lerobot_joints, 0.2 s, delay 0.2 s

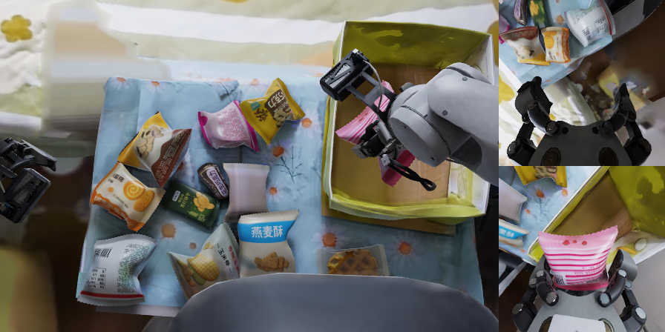R joints 13 -47 -23 -105 -3 17 62, 416 -158 181, 17 6 -98, 73 -68 8, 112. L joints -49 -31 87 -96 93 -36 45, 269 376 173, -24 -41 -88, -87 50 1, 120. Camera 198 33 1054, 16 1 -99, 7 -100 0
{"right_j1.pos": 13.2, "right_j2.pos": -47.2, "right_j3.pos": -23.3, "right_j4.pos": -104.7, "right_j5.pos": -2.5, "right_j6.pos": 16.8, "right_j7.pos": 62.1, "right_grip.pos": 93, "left_j1.pos": -48.6, "left_j2.pos": -30.6, "left_j3.pos": 86.5, "left_j4.pos": -95.7, "left_j5.pos": 92.6, "left_j6.pos": -35.7, "left_j7.pos": 45.3, "left_grip.pos": 99}

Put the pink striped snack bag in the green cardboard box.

{"right_j1.pos": 8.1, "right_j2.pos": -39.9, "right_j3.pos": -21.6, "right_j4.pos": -100.0, "right_j5.pos": -3.9, "right_j6.pos": 12.9, "right_j7.pos": 57.0, "right_grip.pos": 90, "left_j1.pos": -48.6, "left_j2.pos": -30.6, "left_j3.pos": 86.5, "left_j4.pos": -95.7, "left_j5.pos": 92.6, "left_j6.pos": -35.7, "left_j7.pos": 45.3, "left_grip.pos": 100}
